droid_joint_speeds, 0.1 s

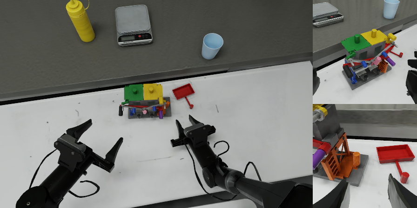R joints 35 101 -29 28 -48 -8, 370 -132 85, 90 20 -39, 19 -98 -6, 42. L joints -15 67 -38 82 -25 -73, 321 127 240, 73 -58 -36, -62 -79 0, 98. Camera 161 1 794, 38 -5 -92, -14 -99 0

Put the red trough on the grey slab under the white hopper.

[-0.27, 0.08, 0.00, -0.42, -0.04, 0.11, 0.54, 0.00, 0.00, 0.00, 0.00, 0.00, 0.00, 0.01]
